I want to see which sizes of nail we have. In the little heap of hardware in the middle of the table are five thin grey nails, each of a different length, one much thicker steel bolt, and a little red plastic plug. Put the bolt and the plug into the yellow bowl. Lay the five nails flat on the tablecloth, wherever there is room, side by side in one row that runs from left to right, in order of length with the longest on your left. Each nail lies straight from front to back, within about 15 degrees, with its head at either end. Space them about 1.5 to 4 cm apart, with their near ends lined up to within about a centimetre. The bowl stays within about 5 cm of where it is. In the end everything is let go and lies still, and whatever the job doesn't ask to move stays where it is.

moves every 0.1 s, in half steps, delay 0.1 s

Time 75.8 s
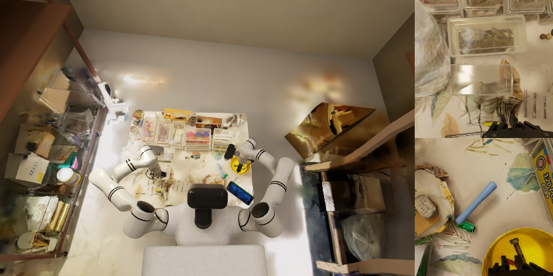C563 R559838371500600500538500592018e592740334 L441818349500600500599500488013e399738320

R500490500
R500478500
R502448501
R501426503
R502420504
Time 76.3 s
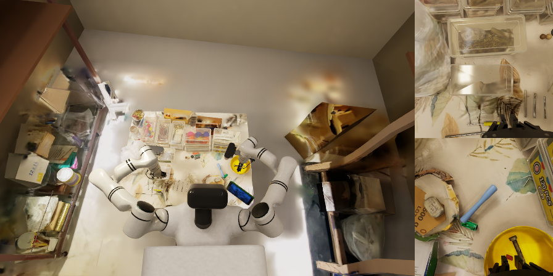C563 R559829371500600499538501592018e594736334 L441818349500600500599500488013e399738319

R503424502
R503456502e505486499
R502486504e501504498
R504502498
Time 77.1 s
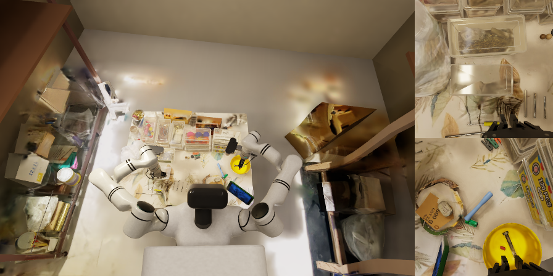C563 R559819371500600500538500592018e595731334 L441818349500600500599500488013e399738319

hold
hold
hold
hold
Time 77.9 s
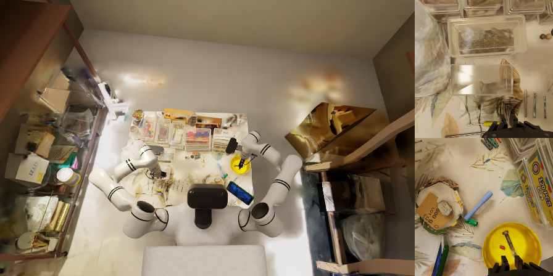C563 R559819371500600500538500592018e595731334 L441818349500600500599500488013e399738319

done
